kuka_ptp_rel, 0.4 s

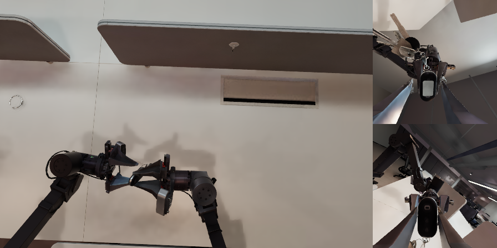R joints 18 96 60 56 -71 -21, 341 -25 297, 0 99 11, 80 -7 60, 35. L joints -21 107 72 44 76 -151, 355 -8 275, -13 -99 5, 82 -7 57, 57. Camera 399 -156 1039, 13 1 -99, 4 -100 0

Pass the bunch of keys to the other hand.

R: GRIP(0.0)
L: PTP_REL {A1 -1.42, A2 0.11, A3 0.66, A4 -1.44, A5 -1.42, A6 0.93}
L: GRIP(56.4)
